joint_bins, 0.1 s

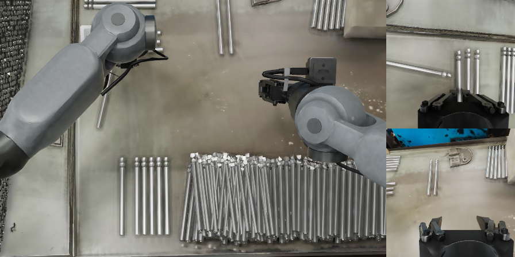R joints 43 31 -93 109 134 -17 44, 559 -226 115, 53 9 -84, 3 -100 -9, 70. L joints -4 -76 41 -56 -150 -41 -71, 674 79 19, 31 9 -95, 95 3 31, 10. Camera 112 -49 1229, 31 -1 -95, -2 -100 0

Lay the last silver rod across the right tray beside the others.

128 128 128 128 128 128 128 199 129 127 125 128 131 129 126 0
